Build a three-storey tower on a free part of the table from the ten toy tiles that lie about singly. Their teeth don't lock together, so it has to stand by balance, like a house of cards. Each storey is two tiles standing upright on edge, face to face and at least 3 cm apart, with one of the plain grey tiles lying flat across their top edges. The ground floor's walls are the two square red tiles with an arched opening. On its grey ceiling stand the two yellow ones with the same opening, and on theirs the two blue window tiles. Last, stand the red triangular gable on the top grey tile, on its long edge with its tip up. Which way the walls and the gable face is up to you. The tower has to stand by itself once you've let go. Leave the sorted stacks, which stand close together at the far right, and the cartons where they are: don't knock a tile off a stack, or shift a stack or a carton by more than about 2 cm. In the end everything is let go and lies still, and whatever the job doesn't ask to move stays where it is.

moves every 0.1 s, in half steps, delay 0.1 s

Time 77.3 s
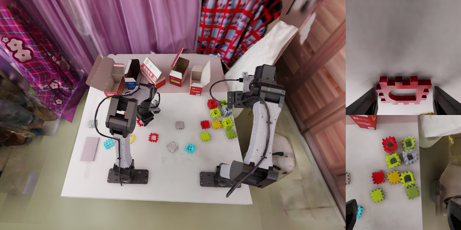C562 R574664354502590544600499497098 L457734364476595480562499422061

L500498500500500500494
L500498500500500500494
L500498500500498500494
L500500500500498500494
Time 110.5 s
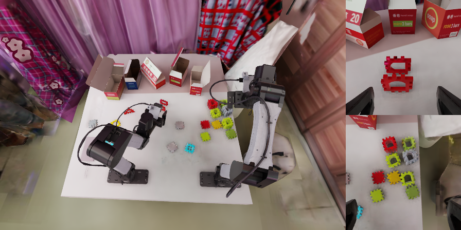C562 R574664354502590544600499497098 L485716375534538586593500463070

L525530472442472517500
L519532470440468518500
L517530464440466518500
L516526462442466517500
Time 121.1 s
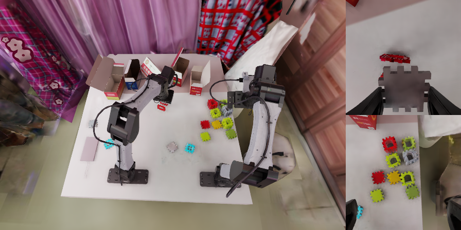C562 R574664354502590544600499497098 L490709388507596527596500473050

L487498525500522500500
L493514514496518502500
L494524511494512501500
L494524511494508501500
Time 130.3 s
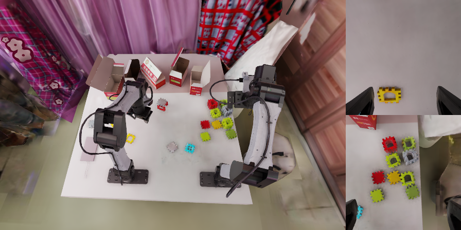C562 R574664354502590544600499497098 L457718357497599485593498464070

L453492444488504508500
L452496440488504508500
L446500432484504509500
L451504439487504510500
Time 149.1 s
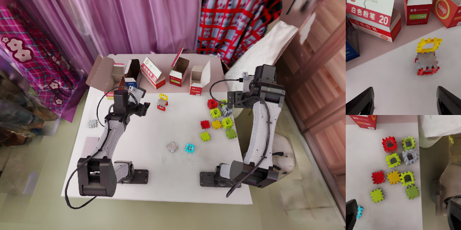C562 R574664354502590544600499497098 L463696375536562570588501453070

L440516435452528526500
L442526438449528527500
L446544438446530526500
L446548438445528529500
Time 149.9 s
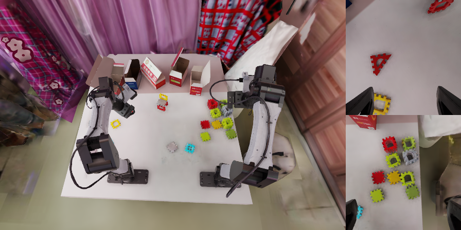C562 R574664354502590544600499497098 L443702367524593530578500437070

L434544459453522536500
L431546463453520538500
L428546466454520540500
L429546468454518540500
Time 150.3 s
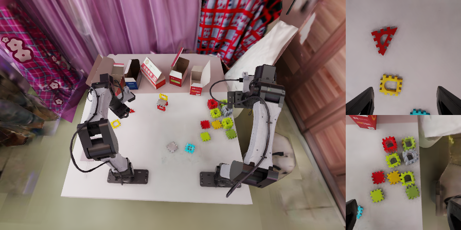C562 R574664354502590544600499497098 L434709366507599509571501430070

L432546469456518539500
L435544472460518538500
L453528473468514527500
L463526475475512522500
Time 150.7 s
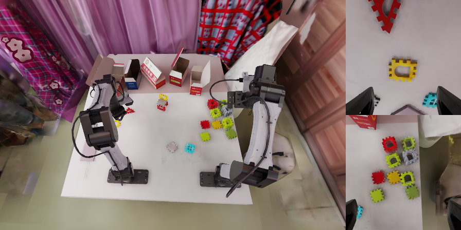C562 R574664354502590544600499497098 L424717365489599492566501425070

L472524477479510518500
L478530479480508515500
L485534480483506510500
L491534480485506505500
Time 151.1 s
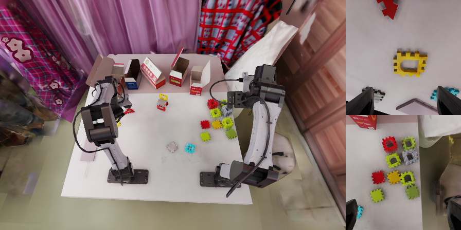C562 R574664354502590544600499497098 L420721365479597486564503423070

L497532477486506502500
L500530476487504501500
L502528475487504501500
L502528475487504499500
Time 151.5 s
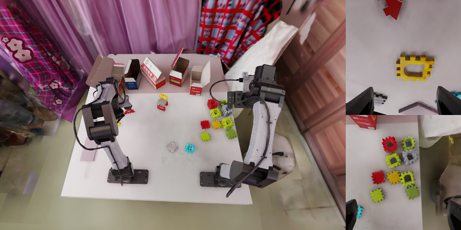C562 R574664354502590544600499497098 L419724365477596485563503423070

L502528475488504499500
L504524474488504499500
L503520472488504497500
L504514474488502497500
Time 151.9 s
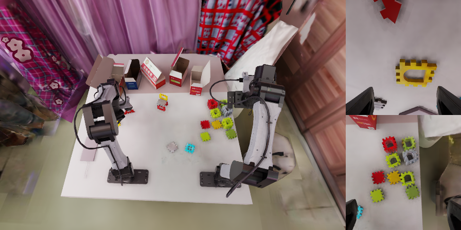C562 R574664354502590544600499497098 L419726365476596486563504422070

L504512474488502497500
L503512472486502498500
L503512472486502498500
L503512472486502498500
L503510472488502497500
L504510474488502497500
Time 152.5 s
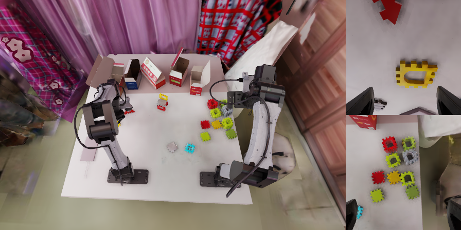C562 R574664354502590544600499497098 L419727365476596485563503422070

L504508474488502499500
L504508474488502499500
L504508474488502499500
L504508474488502499500
L505508476488502499500
L504506479490502498500
L502502484492502497500
L503502488495502498500
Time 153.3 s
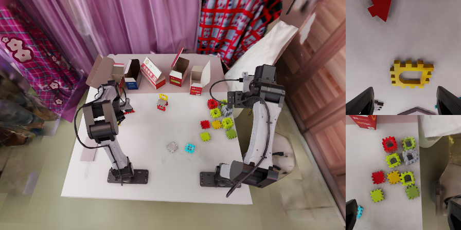C562 R574664354502590544600499497098 L419728363476596483562501422070

L503502488495502498500
L501502488
L502500490
L502500490
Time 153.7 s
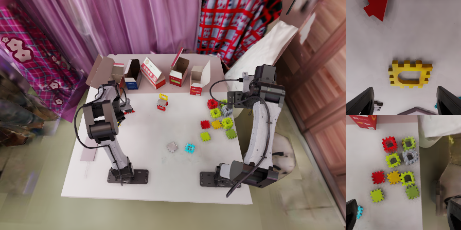C562 R574664354502590544600499497098 L419728363476596482562501421070

L502500490
L502500490
L502500490
L502500490
L503500492
L501500493
L500500496
hold
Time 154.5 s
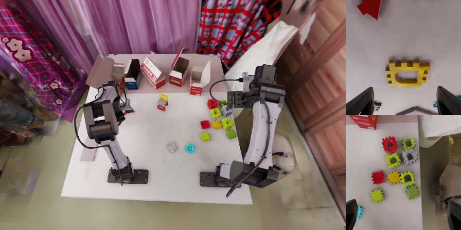C562 R574664354502590544600499497098 L419728362477595481561499421070

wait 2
L500504500
L500508500
L501514502
L499520503
L499518507
L498520510
L499520512505498502500
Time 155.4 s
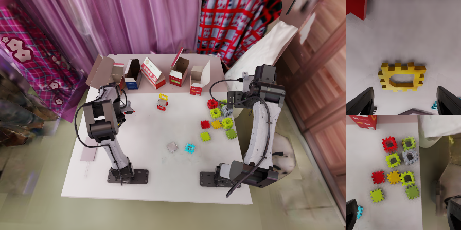C562 R574664354502590544600499497098 L419730360477595479561497421070

L499518512507498501500
L499518512505498502500
L498516514507498501500
L498516514505498502500
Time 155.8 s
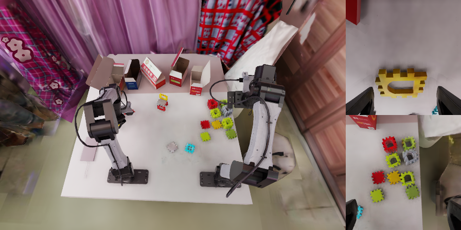C562 R574664354502590544600499497098 L419732360477595479561498421070

L499516512
L499516512
L499516512
L499516512
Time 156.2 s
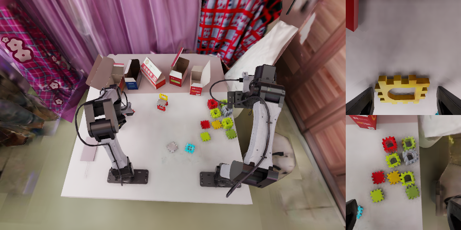C562 R574664354502590544600499497098 L419734360477595479561498421070

L500500500500500500500
hold
L500498500
L500496500
hold
L500496500500500500495
L500496500500500500495
L501496502500500500494
L501498502500500500494
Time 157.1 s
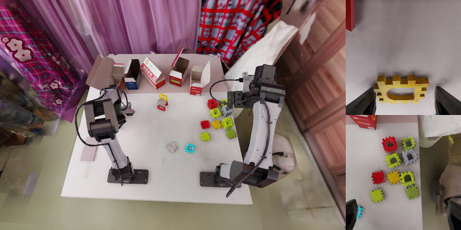C562 R574664354502590544600499497098 L419734360477595479561497421065

L501498502502500499494
L500498504502500499494
L500498504503500501494
L500498504503500501494
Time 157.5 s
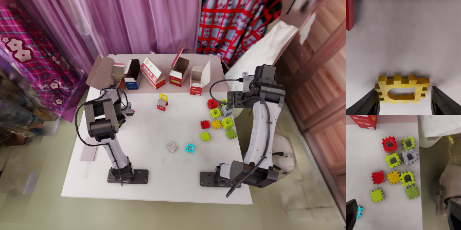C562 R574664354502590544600499497098 L419734360477595479561497421056

L500498504503500501494
L500498504503500501494
L500498504503500501494
L500498504503500501495
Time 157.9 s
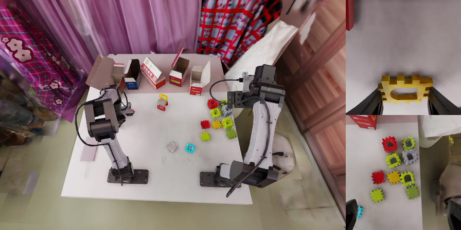C562 R574664354502590544600499497098 L419734360477595479561497421050

L500498504503500501495
L500490504504500498507
L502484504
L504468505509498491500
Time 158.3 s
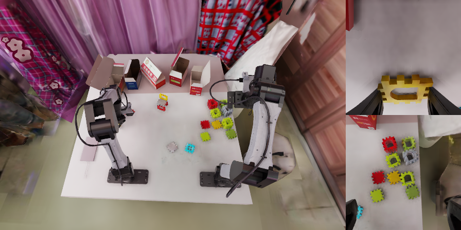C562 R574664354502590544600499497098 L419734360477595479561497421050

L506452504513498485500
L518436507521494478500
L526428510527492473500
L542432512533488466500
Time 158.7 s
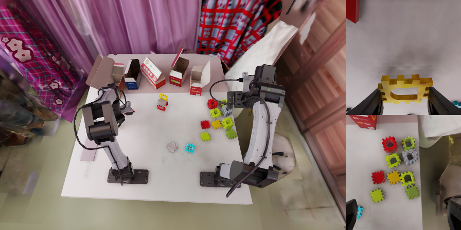C562 R574664354502590544600499497098 L421730360483597482562497421050

L553440511535486460500
L561448510536484458500
L567456508537482455500
L567456514540480456500
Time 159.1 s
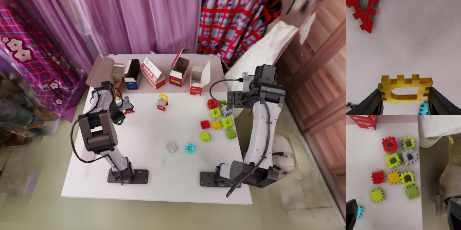C562 R574664354502590544600499497098 L427721360499600497565498424050

L566454521544480456500
L567450532549478457500
L566450536549478457500
L566448541551478458500
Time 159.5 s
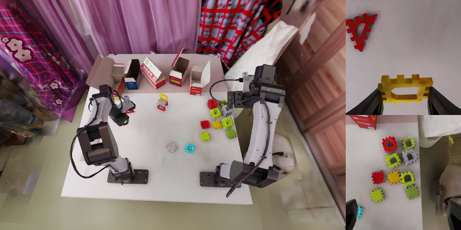C562 R574664354502590544600499497098 L437717358517598513571497430050

L566448545551478458500
L568444549554480459500
L567440553556480460500
L570438554557482461500
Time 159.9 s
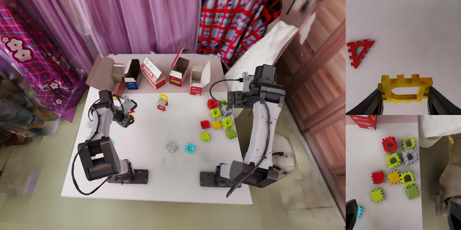C562 R574664354502590544600499497098 L445713359531589533578496437050

L569434557559482461500
L570430563560482462500
L568428569562482462500
L568424575564482463500
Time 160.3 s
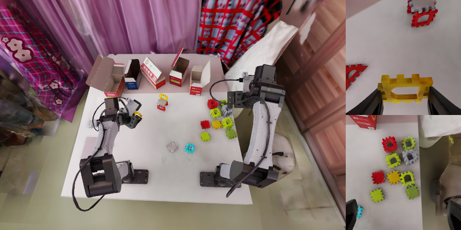C562 R574664354502590544600499497098 L456711362539576552582497444050

L565420578567482464500
L565414583570480465500
L560408587572478466500
L557402589575476467500
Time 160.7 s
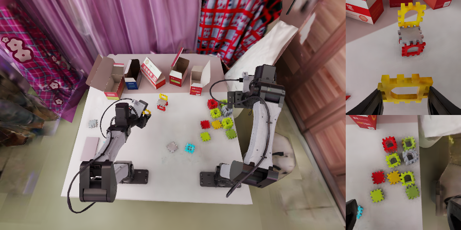C562 R574664354502590544600499497098 L468710367545558568585496447050

L552400588575474467500
L550392583578474468500
L548384579579474467500
L539380568576476469500
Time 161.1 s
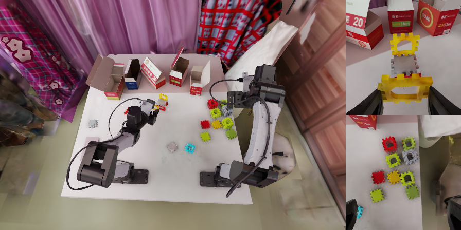C562 R574664354502590544600499497098 L478710375544539581588498453050

L530382557571478468500
L515394544556482473500
L506412534543486479500
L501432528528490485500
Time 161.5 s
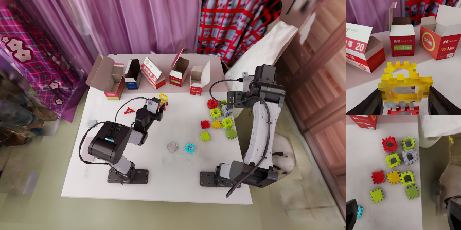C562 R574664354502590544600499497098 L484706382540520589591501459050

L504450524519494489500
L506462524513496490500
L510468522509498491500
L509472520508498492500
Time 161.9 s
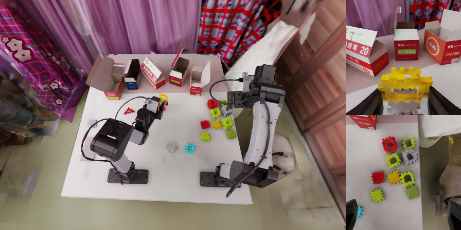C562 R574664354502590544600499497098 L484706384538518591592501461050

L508474518507498495500
L508480518507500495500
L507476516507500495500
L508476518507500495500
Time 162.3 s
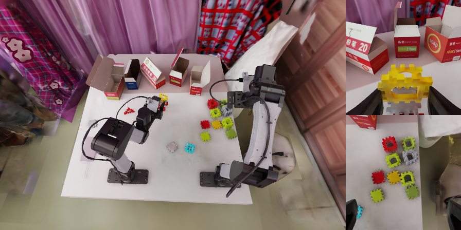C562 R574664354502590544600499497098 L484708384537521590592501462050

L508474518508498494500
L508468518510498493500
L507466516512500492500
L507462516512500492500
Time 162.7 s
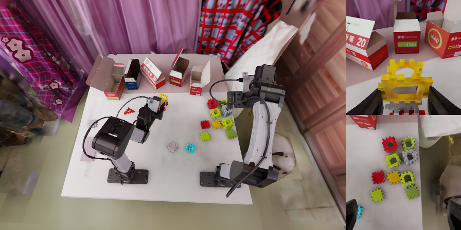C562 R574664354502590544600499497098 L484710385537524590592501462050

L507460516514500492500
L507460516514498492500
L507458516514498492500
L507458516514500492500
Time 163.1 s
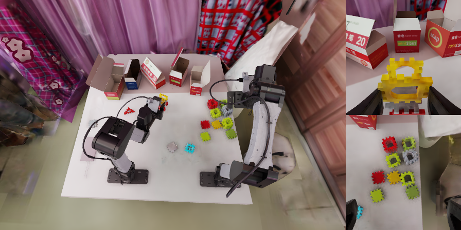C562 R574664354502590544600499497098 L484710385537525590592501462050

L507458516514500492500
L507458516514500492500
L505456517516498491500
L505456517516498491500
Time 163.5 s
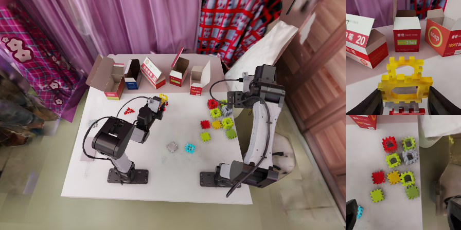C562 R574664354502590544600499497098 L484711385537526589592501462050

L505456517516498491500
L507456516516500491500
L507456516516500491500
L507456516516500491500
L507456516516500491500
L505456517516498491500
L505458515514498492500
L504462514514498492500
L506462513514500492500
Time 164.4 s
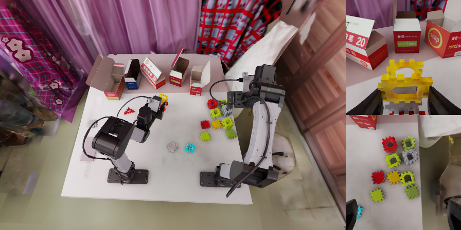C562 R574664354502590544600499497098 L484710385537525590592501462050

L506462513514500492500
L506462513514500492500
L506462513514500492500
L506462513514498492500
L503466512512498492500
L503472507510500493500
L503474507511500495500
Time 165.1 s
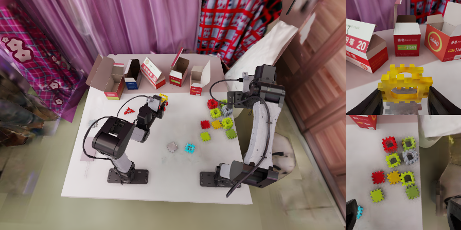C562 R574664354502590544600499497098 L485709386537523590592500462050

L503474507509500496500
L503474507509500496500
L503474507509500496500
L502478505507500497500
L502480505507500497500
L502488504504500498500
L502492504502498499500
L502494504
L501498502500500500500
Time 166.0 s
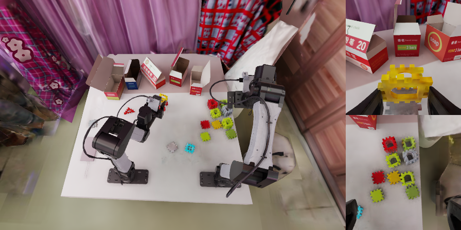C562 R574664354502590544600499497098 L485709386537523590592500462050

L503502501497500499500
L503504501
L500506500496500500500
L502508499495500502500
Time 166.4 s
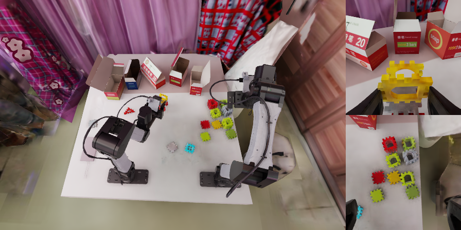C562 R574664354502590544600499497098 L484710386537525590592500462050

L502506499
L500506500496500502500
L503502501498500501500
L503500501
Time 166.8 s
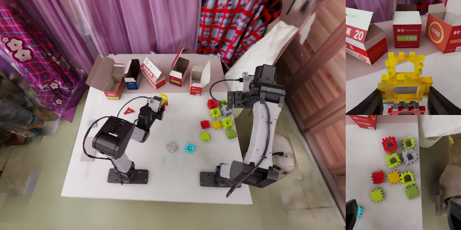C562 R574664354502590544600499497098 L484713385536529588592500462050

L503500501498500501500
L503498501
L503496503
L500500500
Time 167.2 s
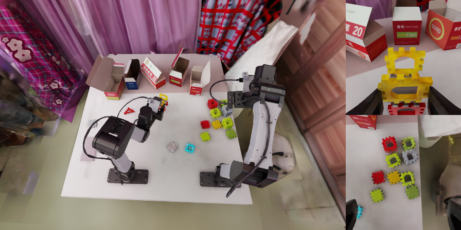C562 R574664354502590544600499497098 L484714385536531588592500462050

hold
hold
hold
L500500500500500500520
L500500500500500500520
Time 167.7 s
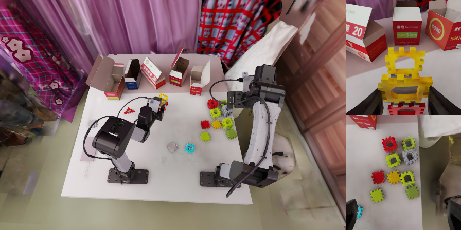C562 R574664354502590544600499497098 L484714385536531588592500462054

L498498501500500500512
L498498501
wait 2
L498494495
L495490489
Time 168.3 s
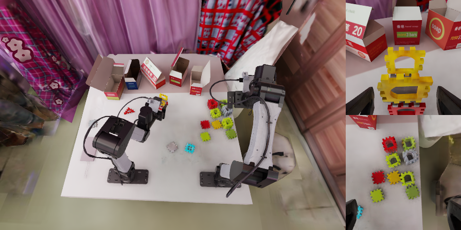C562 R574664354502590544600499497098 L484714385536531588592500462069

L490480478
L485468465
L487462451498502501500
L490466443493504503500
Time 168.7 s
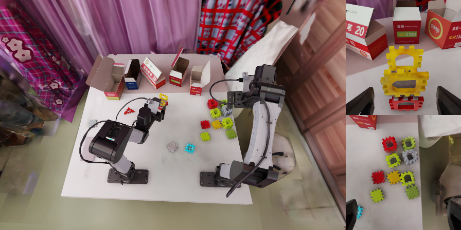C562 R574664354502590544600499497098 L483712381536531588592500462069

L499486435480508509500
L507508427469512514500
L519536419456516519500
L523546418450518525500
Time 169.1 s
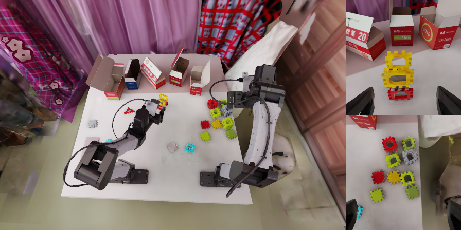C562 R574664354502590544600499497098 L483705373539535585591500459069

L527544418447520528500
L524538417448520530500
L521536414450520531500
L518536413450520531500
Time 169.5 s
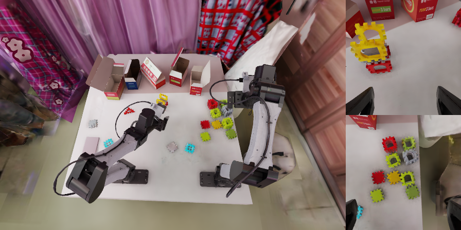C562 R574664354502590544600499497098 L489709362542558570586500449069

L516534412451520533500
L516528412454518534500
L514530413454518535500
L511530412454516535500
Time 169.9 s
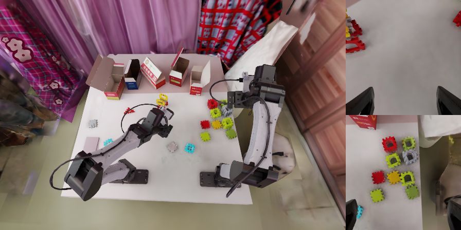C562 R574664354502590544600499497098 L494713350540577549578500438069

L508528413457516537500
L508524415460516538500
L506522419462514539500
L504522424466512537500
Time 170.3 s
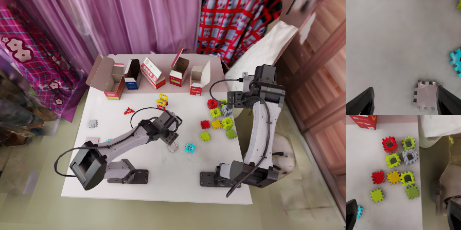C562 R574664354502590544600499497098 L499717337530591528570499429069

L494514446475506528500
L489518457482504523500
L488520468486502517500
L494522472489502516500
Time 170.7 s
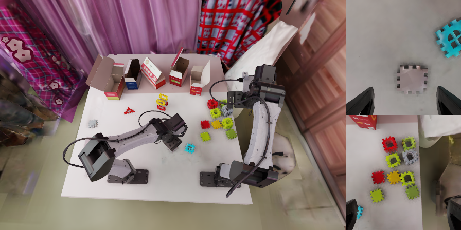C562 R574664354502590544600499497098 L500720329518597515566499425069

L496520480491502510500
L496518486494500507500
L496516491496500506500
L496518491
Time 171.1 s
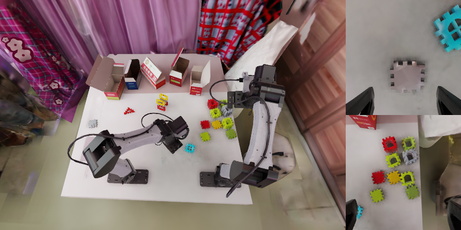C562 R574664354502590544600499497098 L501724327514598511565499424069

L496518491
L494520492
L492522492
L492518492
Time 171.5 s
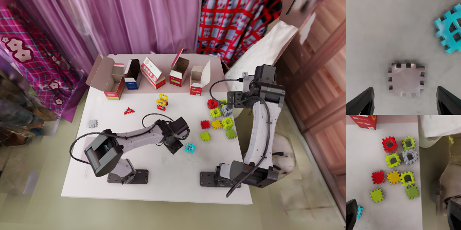C562 R574664354502590544600499497098 L501726327514599510565499424069

L492512492
L492508492
L492506492
L490508491
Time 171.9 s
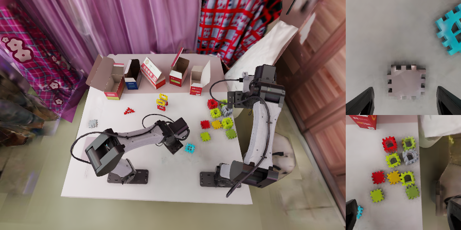C562 R574664354502590544600499497098 L501727327514598511565499424069

L490506491
L490506491
L490506491
L490506491
L490506491
L491506491
L492504492
L494502496
